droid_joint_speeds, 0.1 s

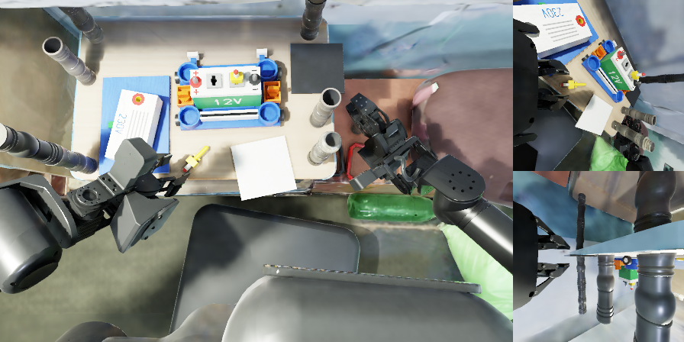R joints -6 -53 50 -95 48 -4 -29, 450 -160 6, 76 65 0, 0 0 100, 28. L joints -103 111 -130 -154 67 43 5, 268 227 69, 49 -43 -76, -67 -74 -1, 45. Camera 168 55 730, 16 1 -99, 5 -100 0

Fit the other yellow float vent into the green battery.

[0.00, 0.00, 0.00, 0.00, 0.00, 0.00, 0.00, 0.73, 0.12, 0.10, -0.16, 0.03, -0.41, -0.31, -0.15, 0.56]
